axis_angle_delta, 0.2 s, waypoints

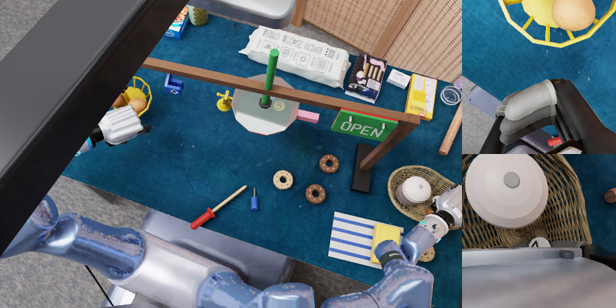R 460 -591 47, 35 16 -92, 84 -49 23, 27, tips -23 83 133, -28 128 133, -29 83 76, -47 87 73, -63 88 64. L 296 269 136, -1 -11 -99, 73 -68 7, 42, tips 33 78 135, 38 139 133, 36 85 76, 53 87 71, 70 91 66. Camera 21 -129 1083, 32 13 -94, 36 -93 0

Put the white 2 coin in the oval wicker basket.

right position: 0.7 0.6 -1.2; rotation: 0.77 -0.07 0.64 0.2; gripper: 0.0; thumb: 0.0 0.0 0.0; index: 0.0 0.0 0.0
left position: 0.0 0.0 0.0; rotation: 0.11 -0.05 -0.99 0.5; gripper: 4.7; thumb: 0.0 0.0 0.0; index: 0.0 0.0 0.0
